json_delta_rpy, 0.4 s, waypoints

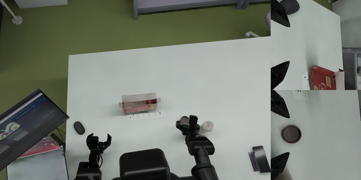R 389 -363 56, 62 -18 -77, -27 -96 1, 95. L 364 237 108, 79 -9 -60, -13 -99 -3, 95. Camera 70 10 1468, 39 -2 -92, -10 -99 -2

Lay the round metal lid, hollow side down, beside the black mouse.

{"right": {"position": {"x": 22.7, "y": -1.6, "z": -46.9}, "rotation": {"roll": -0.1, "pitch": 0.0, "yaw": 0.1}}}
